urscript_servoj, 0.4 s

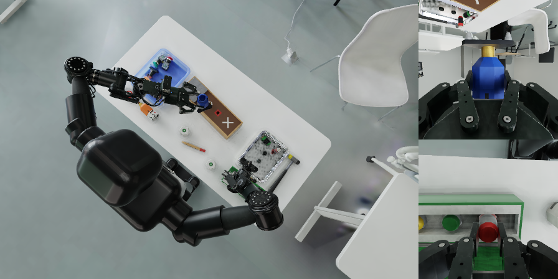R joints 105 -39 -59 112 -24 11 -25, 233 -282 85, 0 0 -100, -5 100 0, 25. L joints -59 49 -11 -112 101 -1 5, 396 50 267, 55 -76 -34, 81 59 -1, 50. Camera 143 -203 1316, 14 11 -98, 65 -76 0
servoj([1.8242, -0.6749, -1.0256, 1.9592, -0.4253, 0.1887, -0.4345]) # right
rq_move(181) # right
servoj([-1.0213, 0.8535, -0.1901, -1.9508, 1.7597, -0.0144, 0.0876]) # left
rq_move(109) # left

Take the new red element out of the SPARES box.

servoj([2.0389, -0.7661, -1.0593, 2.0815, -0.4540, 0.2919, -0.4326]) # right
rq_move(255) # right
rq_move(233) # left
